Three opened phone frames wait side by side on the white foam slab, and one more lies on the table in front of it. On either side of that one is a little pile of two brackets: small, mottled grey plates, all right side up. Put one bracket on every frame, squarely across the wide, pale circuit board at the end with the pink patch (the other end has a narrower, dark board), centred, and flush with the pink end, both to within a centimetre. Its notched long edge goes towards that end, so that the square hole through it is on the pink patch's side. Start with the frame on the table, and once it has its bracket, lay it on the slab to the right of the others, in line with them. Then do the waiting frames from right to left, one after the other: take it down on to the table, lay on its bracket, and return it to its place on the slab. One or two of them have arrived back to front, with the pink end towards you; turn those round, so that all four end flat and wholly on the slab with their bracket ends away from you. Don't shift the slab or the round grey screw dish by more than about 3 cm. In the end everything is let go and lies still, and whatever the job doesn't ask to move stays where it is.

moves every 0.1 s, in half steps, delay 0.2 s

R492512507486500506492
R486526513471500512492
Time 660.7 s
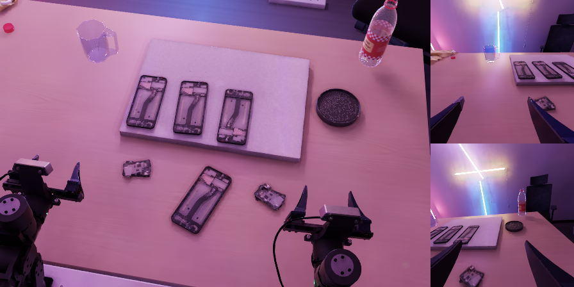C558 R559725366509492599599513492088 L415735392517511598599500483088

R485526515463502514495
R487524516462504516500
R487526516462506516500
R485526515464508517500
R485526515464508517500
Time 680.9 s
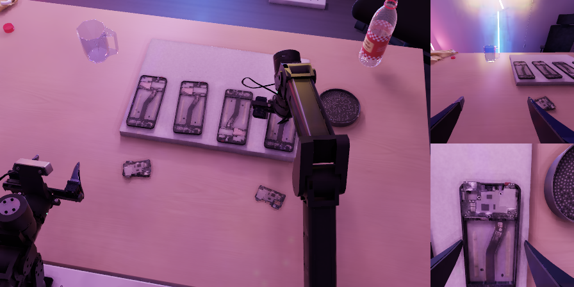C558 R546763432507596528598499479086 L415735392517511598599500483088

R495440479
R496454486
R497480492
R499498493
R500498496
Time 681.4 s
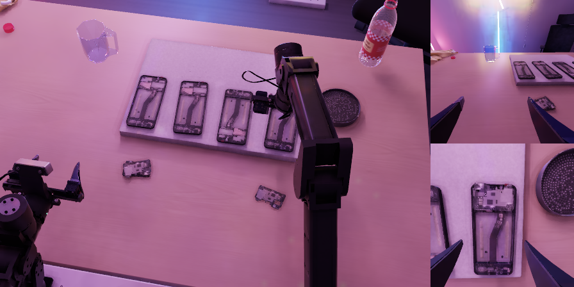C558 R546755431507596529598499480086 L415735392517511598599500483088

R499498497
R499496497
hold
hold
hold
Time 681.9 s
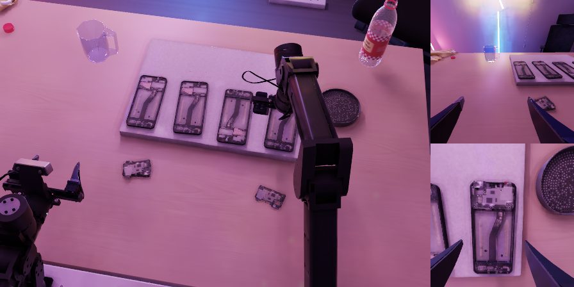C558 R546755430507596528598499480086 L415735392517511598599500483088

R474498502503500499500
R447498506505498498500
R427500509510498498500
R425500513510500498500
R436502514510502498500
R458504512508502497500
R466510509506502497500
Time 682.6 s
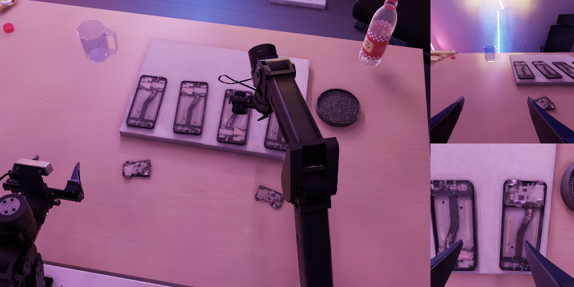C558 R531754431505594533599500483086 L415735392517511598599500483088

R468510510505502496500
R468510510
R472508506504502497500
R483510502
R486510504
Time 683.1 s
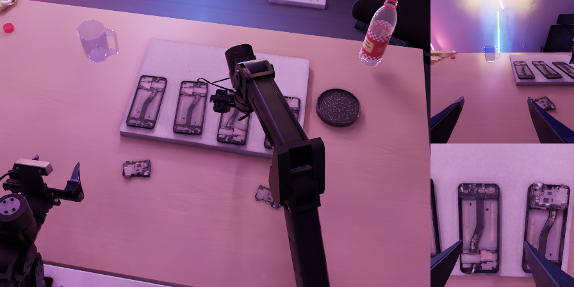C558 R521754433506593537599500484086 L415735392517511598599500483088

R487506507
R488508505502502496500
R490510502
R489510503
R493510505
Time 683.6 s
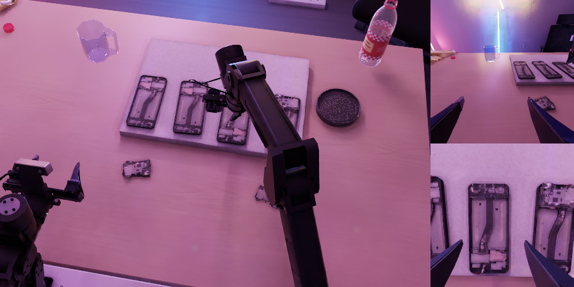C558 R517753433506592539599500483086 L415735392517511598599500483088

R499510502
R504510500
R506508501
R505508503
R504510502
R504508500
